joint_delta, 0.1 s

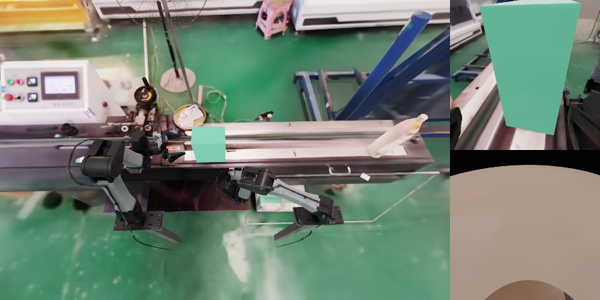R joints 67 172 82 47 69 41, 315 -54 -167, 96 -12 -25, -12 -99 0, 81. L joints -3 107 31 57 72 22, 327 221 123, 25 -96 -10, -97 -24 -7, 97. Camera -179 20 957, 49 -1 -87, -3 -100 0

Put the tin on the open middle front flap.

R491518518488528504459 L501509488499521512501
